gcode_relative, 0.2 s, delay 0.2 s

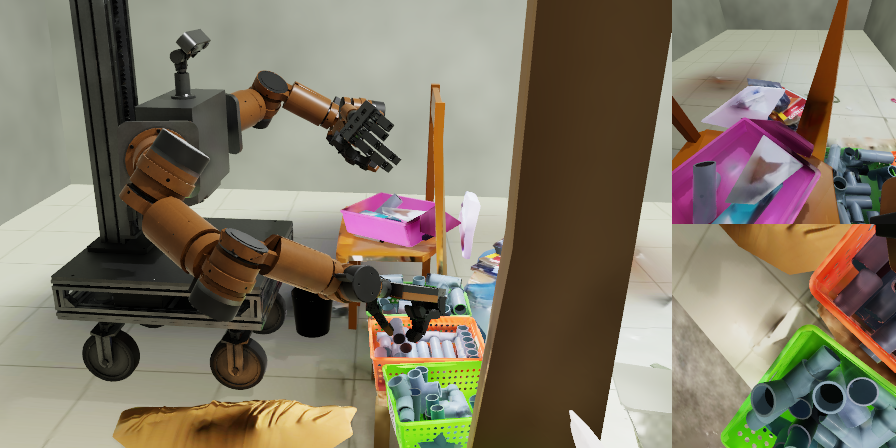R 575 -371 145, -15 -15 -98, -98 -6 16, 27, tips -96 -77 146, -99 -117 147, -63 -119 142, -37 -90 43, -19 -109 35. L 501 17 483, 58 7 -81, 64 -66 40, 63, tips -95 72 151, -112 137 155, -87 154 152, -36 90 43, -18 109 35. Camera 568 -1835 973, -10 93 -34, 99 11 0

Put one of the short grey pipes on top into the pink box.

T1 G91 G1 X0.0 Y0.0 Z0.0 A0.0 B0.0 C0.0 S26.1
T2 G91 G1 X-3.3 Y-4.1 Z5.7 A-0.5 B-0.2 C0.0 S61.8
